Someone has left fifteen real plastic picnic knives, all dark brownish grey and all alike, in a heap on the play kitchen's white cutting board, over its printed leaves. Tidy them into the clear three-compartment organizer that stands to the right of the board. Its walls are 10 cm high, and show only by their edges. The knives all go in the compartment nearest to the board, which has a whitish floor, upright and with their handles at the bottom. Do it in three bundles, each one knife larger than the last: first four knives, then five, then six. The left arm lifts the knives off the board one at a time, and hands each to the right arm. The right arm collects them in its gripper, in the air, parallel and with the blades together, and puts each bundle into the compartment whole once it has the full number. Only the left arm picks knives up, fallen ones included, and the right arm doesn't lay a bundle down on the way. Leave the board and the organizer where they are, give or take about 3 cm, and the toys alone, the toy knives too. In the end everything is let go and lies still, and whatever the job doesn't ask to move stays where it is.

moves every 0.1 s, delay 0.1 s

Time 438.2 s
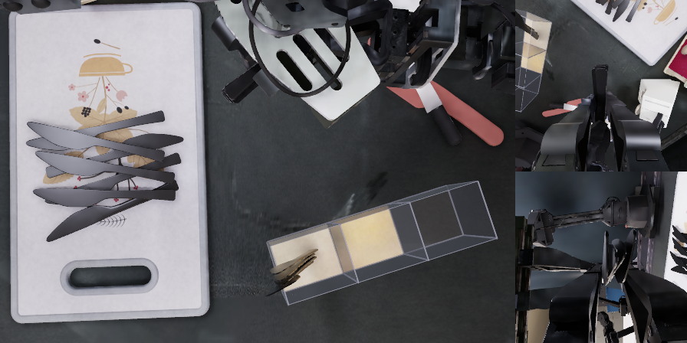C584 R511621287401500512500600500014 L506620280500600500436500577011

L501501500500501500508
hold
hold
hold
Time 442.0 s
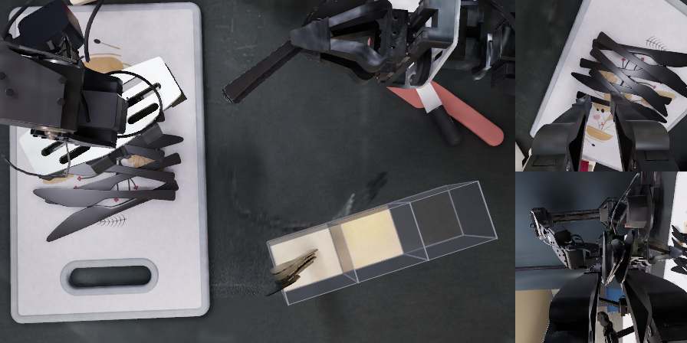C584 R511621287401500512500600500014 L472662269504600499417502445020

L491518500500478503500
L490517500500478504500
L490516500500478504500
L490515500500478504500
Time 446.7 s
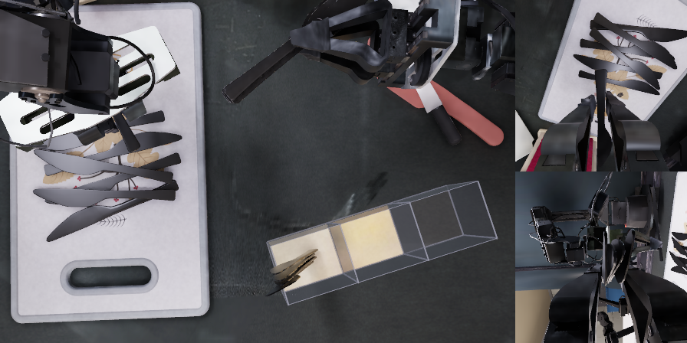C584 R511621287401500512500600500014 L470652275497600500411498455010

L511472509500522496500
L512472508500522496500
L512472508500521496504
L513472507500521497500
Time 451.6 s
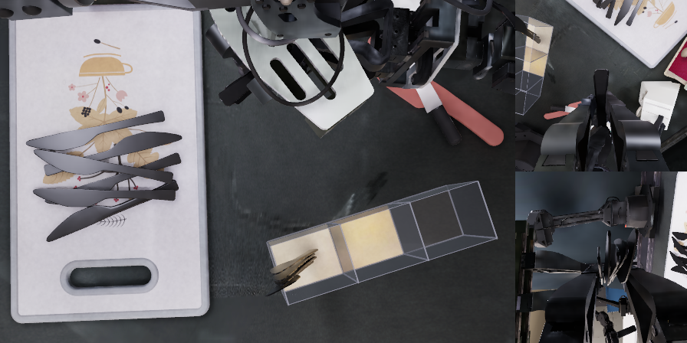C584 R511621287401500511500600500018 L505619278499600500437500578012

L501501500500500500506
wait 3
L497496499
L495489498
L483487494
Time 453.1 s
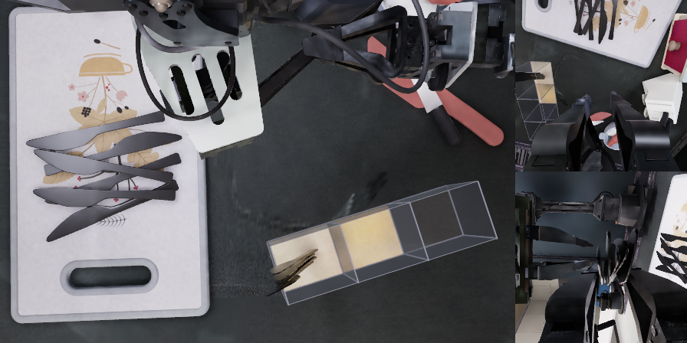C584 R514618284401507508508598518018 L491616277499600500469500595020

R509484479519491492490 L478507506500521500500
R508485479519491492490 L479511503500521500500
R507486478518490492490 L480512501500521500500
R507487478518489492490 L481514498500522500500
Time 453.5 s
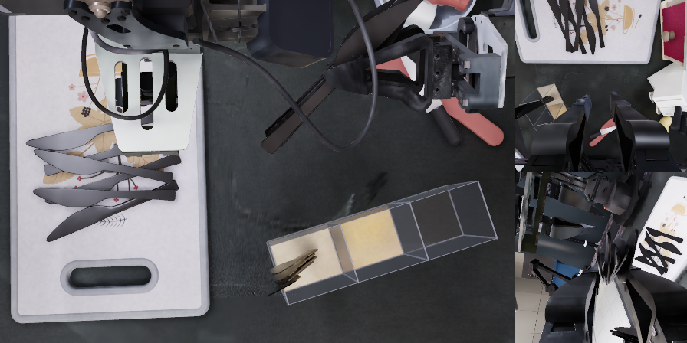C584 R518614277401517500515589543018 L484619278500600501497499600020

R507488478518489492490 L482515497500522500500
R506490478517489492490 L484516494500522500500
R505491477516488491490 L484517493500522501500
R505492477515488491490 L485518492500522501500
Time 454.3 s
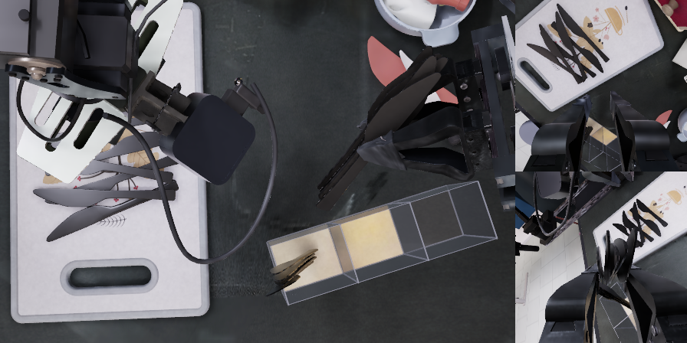C584 R524610263410541485513558580018 L475629274501600501552499585020

R501501479517487490490 L485518491499522501500
R501502479515487490490 L485518492499523501500
R501503479515487489490 L485519492500523501500
R500504481514487489490 L485519491500522501500
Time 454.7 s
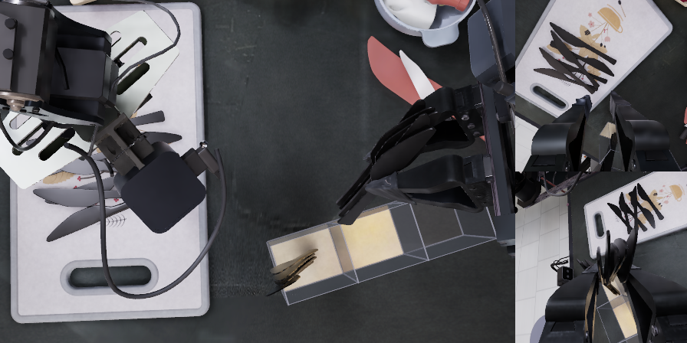C584 R525611257418555481504537593018 L471635272501600501575498566020

R499505481514486489490 L485519491500522501500
R499505481514486489490 L484519492500523501500
R500504481513487489490 L484520492500523502500
R500505481513487488490 L485520492500523502500
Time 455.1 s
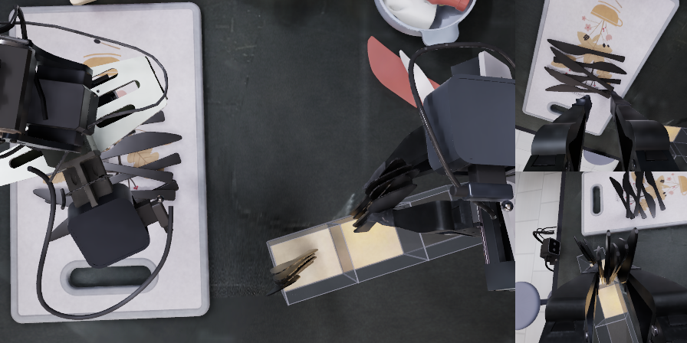C584 R526613251430569480491519598018 L467640269502600501591498542020

R499505482513486488490 L485521492500522502500
R499505482513486489490 L486521492500522501500
R500505482513486489490 L487522492499522501500
R500503487508491493490 L489523492500522502500
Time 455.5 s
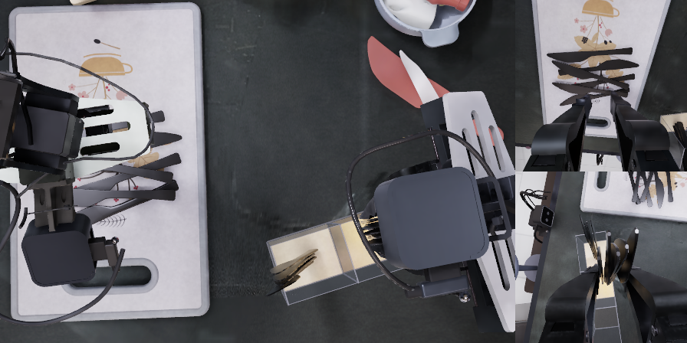C584 R526616246444581482475504597018 L464646266503600501599497514020

R499499493503496497490 L490524492500522502500
R498497496 L494524492500522503500
R498497497 L497526494500522503500
R498497497 L501525495500522503500
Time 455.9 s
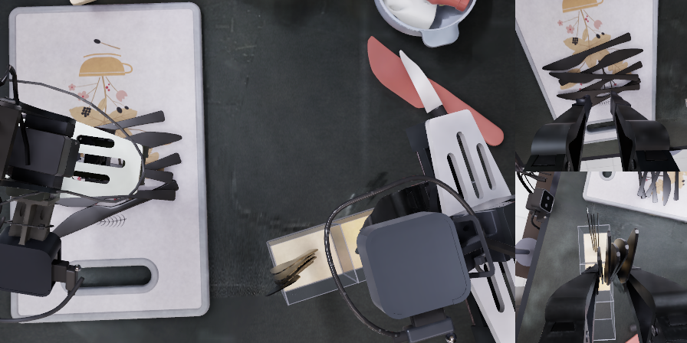C584 R527617244449584484469499595018 L463652264504600501599496484020

R498497497 L504524495500522503500
R499498497 L506523496500522503500
R499498498 L508520497500521503500
L505514498500514502500
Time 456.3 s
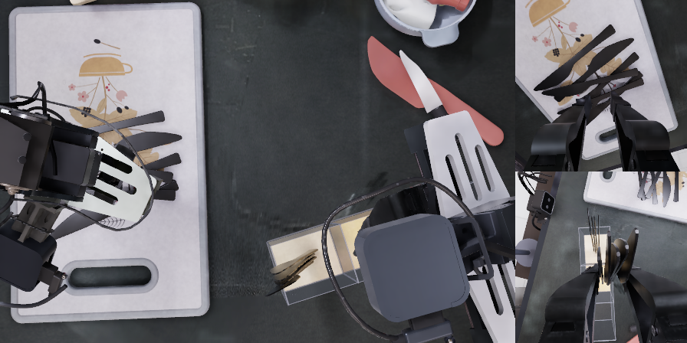C584 R526617243448584484469499595018 L466658263503600501590498456020

L506511498500514502500
L506511499500516502500
L504510499500512501500
L503509499500511501500
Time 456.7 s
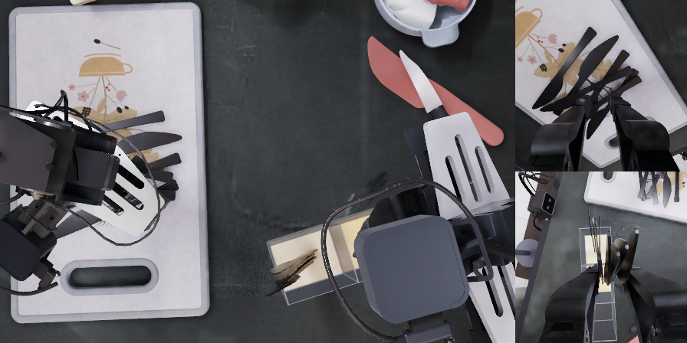C584 R526617243448584483469500595018 L469662262502600501579499439020

L502509500500513502500
L502509500500514502500
L503509500500515502500
L503509500500516501500
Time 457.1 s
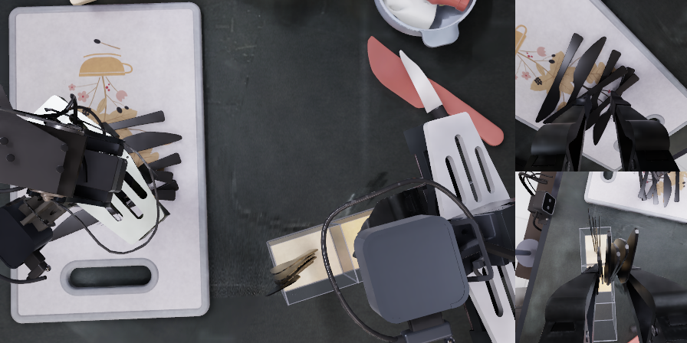C584 R526617243449584483469500595018 L470663262502600501567499426020

L501509500500513501500
L499507501500506502500
L497506502
L497505502
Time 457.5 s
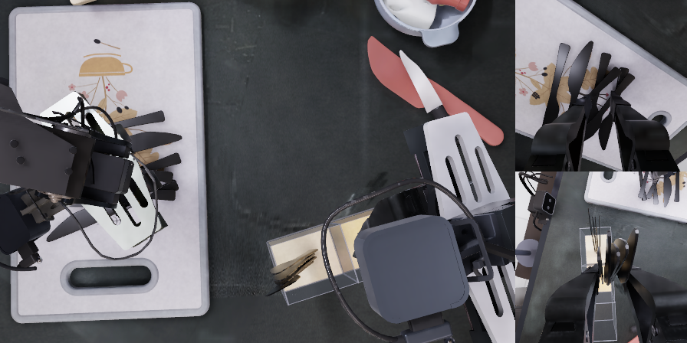C584 R526617243449584483469500595018 L472665261503600500556499417020

L498504502
L498504502
L497503502
L498502502
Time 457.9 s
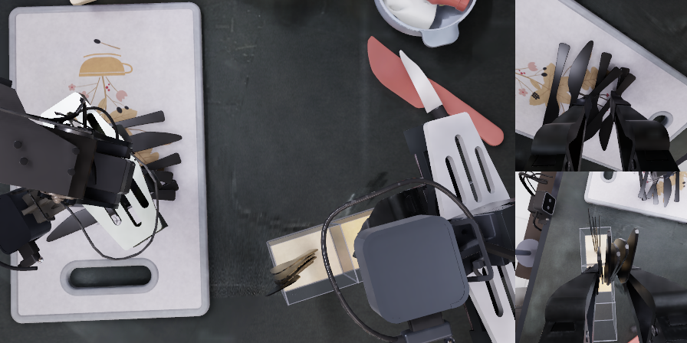C584 R526617243449584483469500595018 L472665261502600500556499417020

L498502502
hold
hold
hold
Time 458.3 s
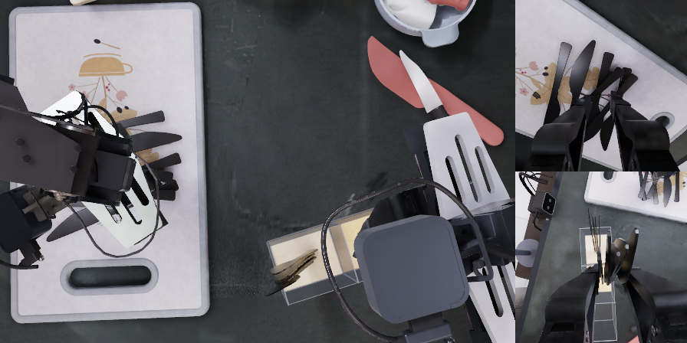C584 R526617243449584483469500595018 L471666262501600500556500417020

hold
L501503500500509500500
L502506499500517500500
L502507500500521500500
L502507500500522500500
L500507501500522500500
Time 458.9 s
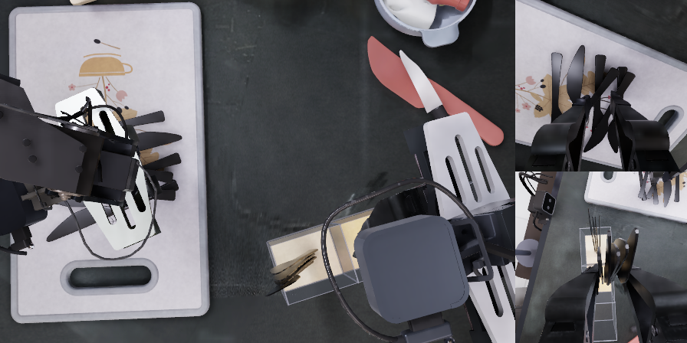C584 R526617243449584483469500595018 L472667262502600500538499407020

L499507501500522500500
L497507501500522501500
L496508501500522501500
L495507502501522501500
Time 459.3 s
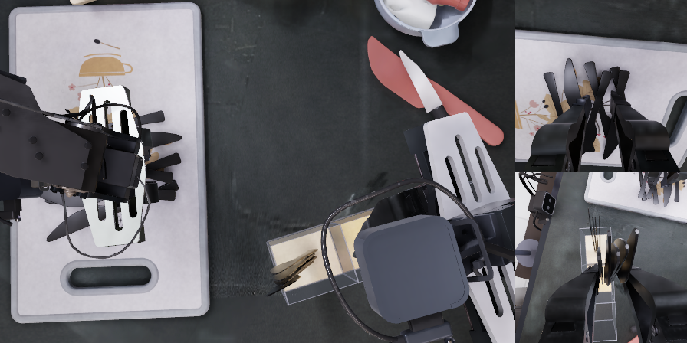C584 R526617243449584483469500595018 L474669262502600499509499400020

L494507502501522501500
L494505502501514502500
L495504502500506502500
L496503501
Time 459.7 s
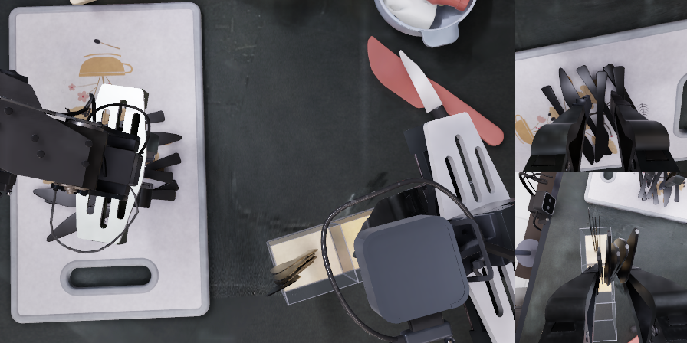C584 R526617243449584483469500595018 L473670262502600499487500401020

L496502501
L496502501
L496502501
L497502501
L497502501
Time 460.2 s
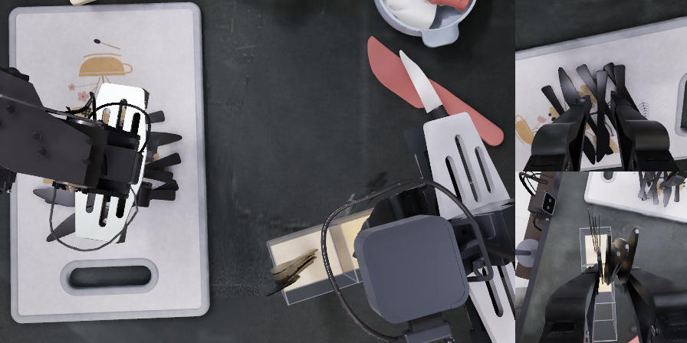C584 R526617243449584483469500595018 L473670262501600499486499401020

L498501500
hold
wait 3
R495511495499500502490
R491522489498501504490
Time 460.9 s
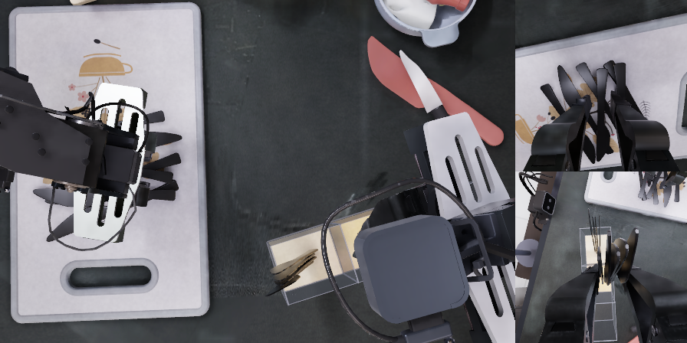C584 R526617243448584483469500595018 L472671262501600499486499401020

R490534487498500505490
R492542487499499505490
R494544488500499505490
R497532492500499503490
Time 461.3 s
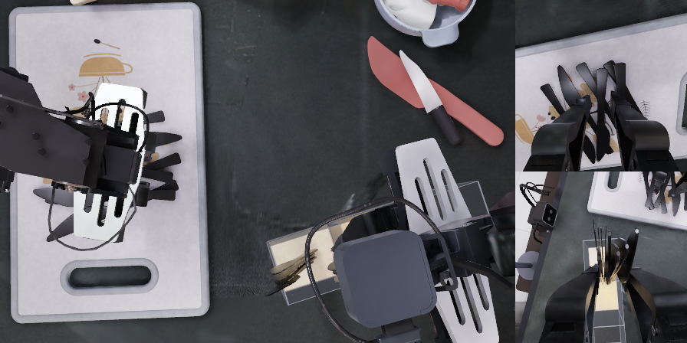C584 R521627239442579481471501596018 L472671262501600499486499401020

R501532496
R502537499
R503540500
R503532500
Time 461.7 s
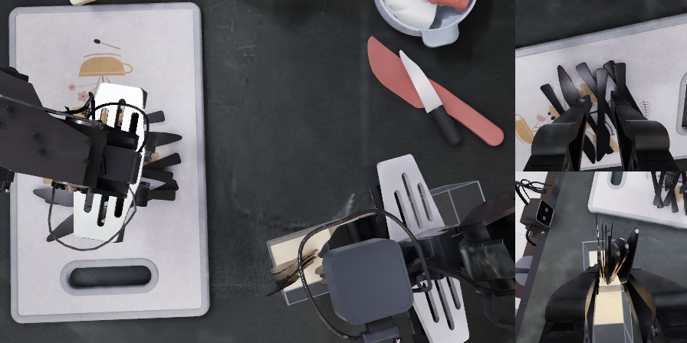C584 R520637238440578481470501595018 L472671262501600499486499401020

R502527499501499497490
R501525499502499495490
R501522500502500495490
R500518500502500496490
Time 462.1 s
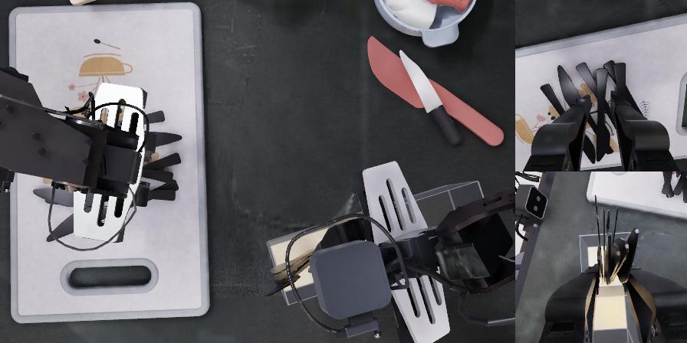C584 R520646237443580482470500595018 L472671262501600499486499401020

R499513500501500497490
R498509499501500497490
R497507499
R497507499501499498490
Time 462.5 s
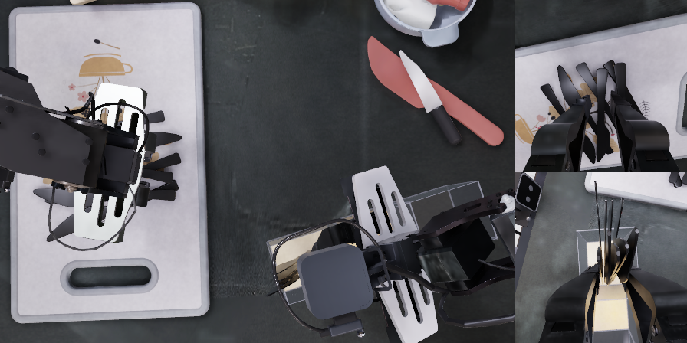C584 R520651237446583483470500595018 L472671262501600499486499401020

R497507499501499497490
R497505500
R498503502
R499501503
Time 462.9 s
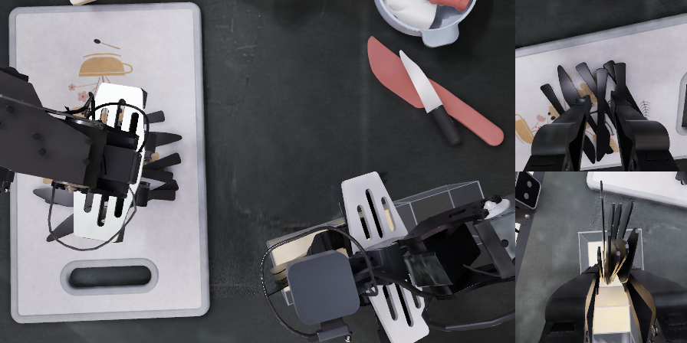C584 R519653236449584483469500595018 L472671262501600499486499401020

R499500502
R499500502
R499500503
R499500502
hold
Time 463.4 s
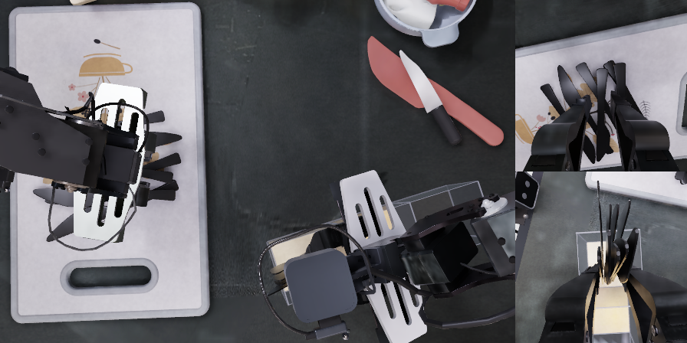C584 R519653237449584483469500595018 L472671262501600499486499401020

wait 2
R500500500500500500514
R500500500500500500508
R500500500500500500506
hold
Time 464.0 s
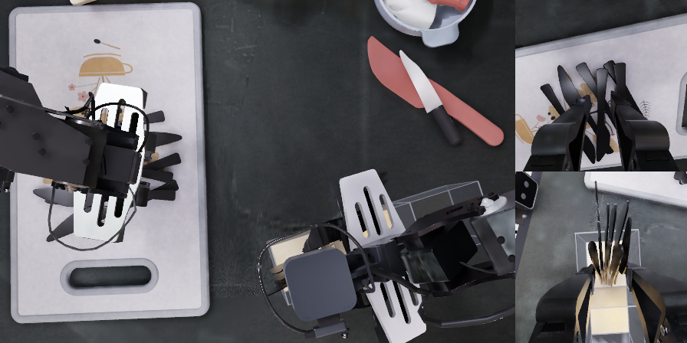C584 R519653237449584483469500595026 L472671262501600499486499401020

hold
hold
R504493501
R509487502
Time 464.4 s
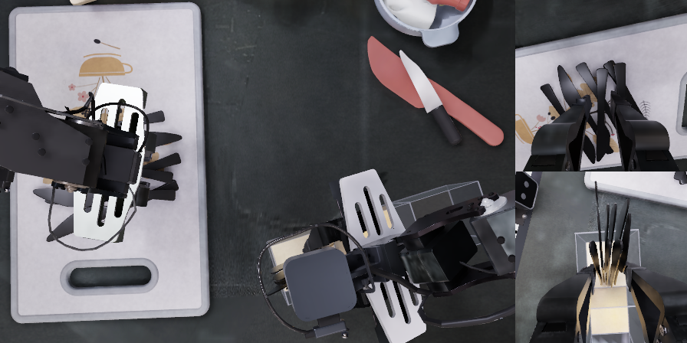C584 R519653237449585483469500595026 L472671262501600499486499401020

R515472504
R520462506499501501500
R519465504493504505500
R515473502487508508500
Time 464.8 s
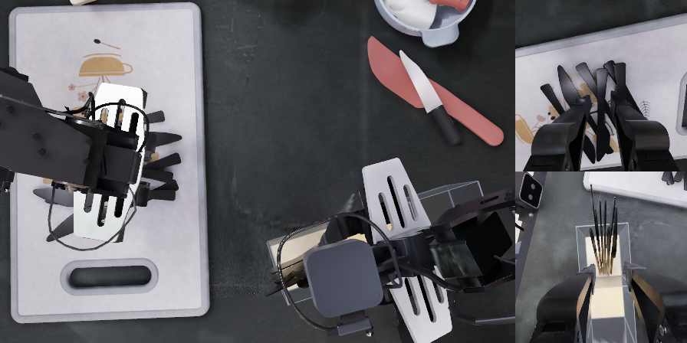C584 R523644239448583483471501596026 L472671262501600499486499401020

R511478501484510510500
R509480501483510511500
R507480502483510511500
R505480504482511510500
